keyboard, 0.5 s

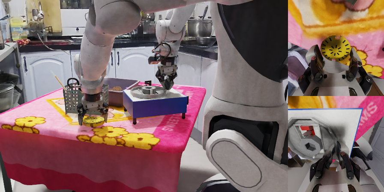R 90 277 1089, -5 98 20, 96 -1 28, 3. L -194 374 946, -7 95 30, 98 1 19, 88. Camera 395, 0 28 96, 100 0 0

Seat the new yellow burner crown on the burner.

R> x3 L> x41
